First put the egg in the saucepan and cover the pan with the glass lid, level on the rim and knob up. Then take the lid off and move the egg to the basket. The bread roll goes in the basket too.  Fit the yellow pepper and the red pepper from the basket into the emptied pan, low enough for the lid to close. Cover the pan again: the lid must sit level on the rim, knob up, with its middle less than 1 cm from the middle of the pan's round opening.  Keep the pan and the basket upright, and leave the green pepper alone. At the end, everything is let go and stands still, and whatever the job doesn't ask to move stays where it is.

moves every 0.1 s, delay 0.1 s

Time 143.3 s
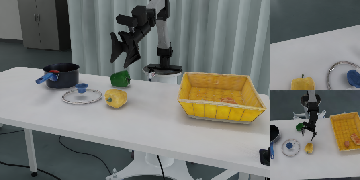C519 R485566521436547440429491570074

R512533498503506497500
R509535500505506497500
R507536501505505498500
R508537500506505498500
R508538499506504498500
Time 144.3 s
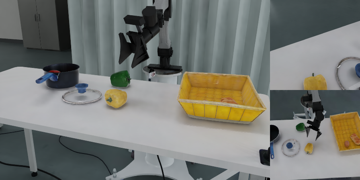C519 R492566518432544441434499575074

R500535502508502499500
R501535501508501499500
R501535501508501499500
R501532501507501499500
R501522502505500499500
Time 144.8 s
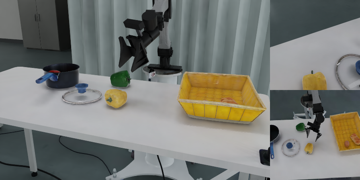C519 R492571518432547444435497576074

R501509503
R500502503
R500502503
R500502503
R500502503
R500501503
R500499502
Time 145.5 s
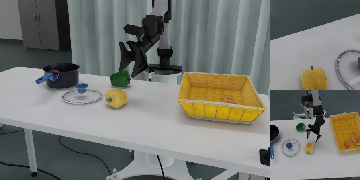C519 R493576518432549446435494576074

R500498501
R500497501
R500497501
R500497501
R500497501
R500497501
R500497501
R500497501
R500497500
R500496500
R501495500
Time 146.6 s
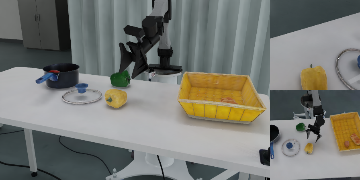C519 R493576518432549446435494576074

R493503495501501500500
R485511491502501499500
R480518486
R476529481502501499500
R476542482504500498500
R479546481504499498500
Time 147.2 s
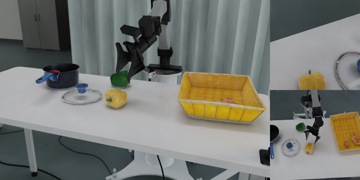C519 R488577516431549447437495578074

R482541481502498498500
R484533481
R485526481
R485521480498497501500
R487518481498497501500
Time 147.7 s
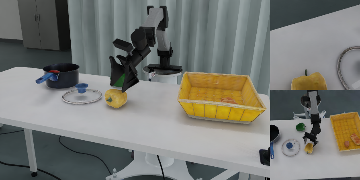C519 R483589513432553450438493578074

R488517482498497501500
R491514485498497501500
R493512487498498501500
R494511488
R494511488
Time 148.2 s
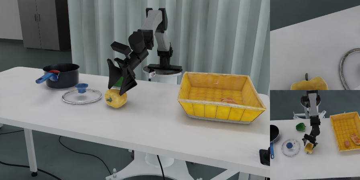C519 R481591511432553450437493577074

R494511489
R494511489
R495511492499498500494
R496508495500499500494
R498502497500499500488
R500502499500499500488
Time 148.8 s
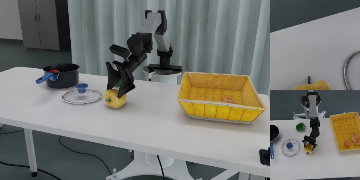C519 R479594508432551448436494577068

R501502501501500500488
R501502501501500500488
R501502502501500500494
R501502502501500500494
R503497503501499500494
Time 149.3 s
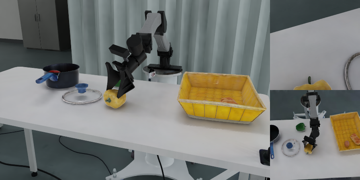C519 R479594508432551447436494576064

R505491503501499500504
R506482506501498499500
R506473510501497499500
R505465514501495499500
R503458518501494499500
R501459516500496499500
R500464513
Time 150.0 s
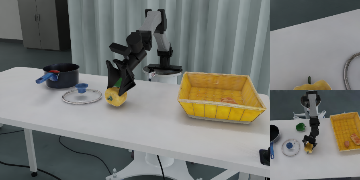C519 R480591510435553445432493573064

R502474510
R505481509
R505482508
R505481508
R504481507
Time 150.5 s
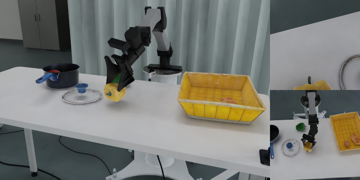C519 R480587511436554445431493573064

R503483504
R501490501
hold
R501506500
R501507500
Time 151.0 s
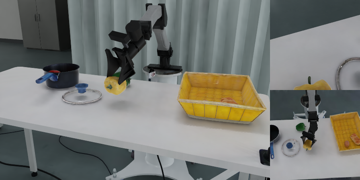C519 R480581512436552444431494573064

R501506500
R500506499
R500506499
R500506500
R500505499
R500505500
R500505499
R500505500
R500505500
R500505500
R500505500
R500504500
R500504499
R499503499
R490496508501498500500
R480488517502496499500
R481486516501497499500
R473473521500497500500
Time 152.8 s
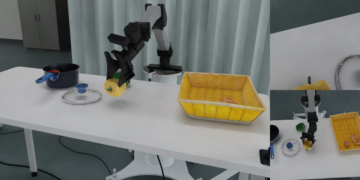C519 R478584514439556444429493571064

R473463524499495500500
R475455527499493500500
R474448530497492500500
R473444531496492501500
R473446531496492501500
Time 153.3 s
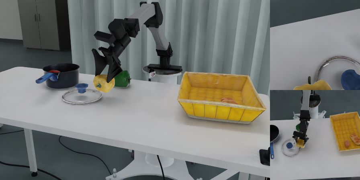C519 R466582524442559444427493568064

R484456522497493501500
R485460522498493501500
R484459523497492501500
R479452526496492501500
R482449521494494503500
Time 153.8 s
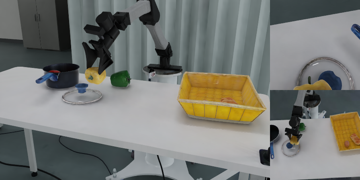C519 R457578533449562441422494562064

R477443523493495504500
R478440522492494505500
R475439524492492505500
R481443519493494506500
R479445522493494506500
